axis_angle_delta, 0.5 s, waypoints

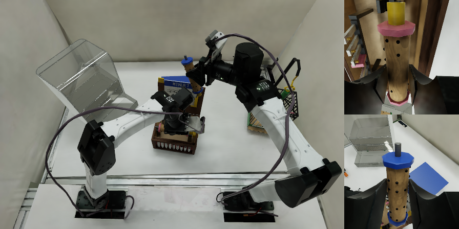R 377 -59 391, 56 81 -19, 82 -57 -7, 34. L 274 3 131, 4 -27 -96, -99 15 -8, 32. Camera -80 2 882, 50 1 -87, 1 -100 -1

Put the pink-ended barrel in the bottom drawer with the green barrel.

right rotation: 0.34 -0.94 -0.02 0.1; gripper: 0.0
left position: 0.8 -0.6 3.0; rotation: -0.62 -0.78 -0.09 5.9; gripper: 0.0
